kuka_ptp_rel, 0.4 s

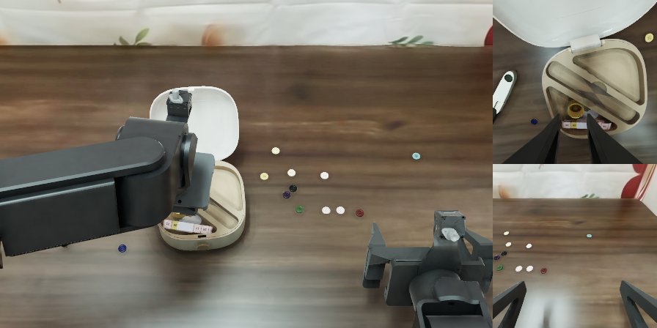R joints 5 4 -1 -105 -4 0 33, 436 -224 65, 92 1 -39, 1 -100 0, 99. L joints 67 -21 -92 89 87 63 -59, 478 75 71, 18 -1 -98, -13 -99 -1, 28. Camera 103 -14 770, 52 0 -85, 0 -100 0

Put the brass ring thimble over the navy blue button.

L: PTP_REL {A1 -0.34, A2 0.87, A3 0.02, A4 -1.73, A5 0.01, A6 -0.85, A7 0.37}
